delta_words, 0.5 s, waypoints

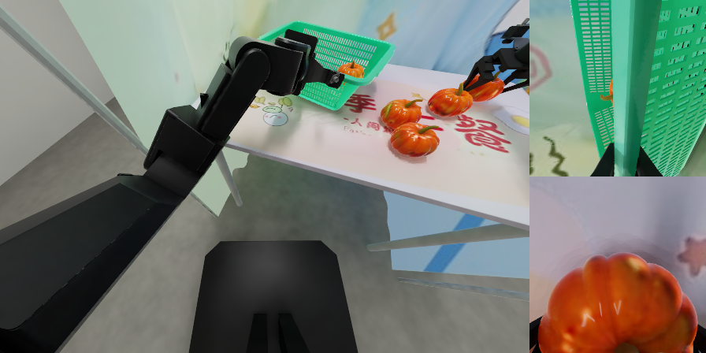R 632 252 435, 9 98 20, 99 -6 -15, 83. L 94 184 436, 39 32 87, -20 95 -25, 12. Base. Camera 288, 0 87 50, 100 0 0

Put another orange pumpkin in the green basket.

R left 58 up 54 away 21 tipaway 1 ccw 1 close 6 L right 0 close 4 B500500500
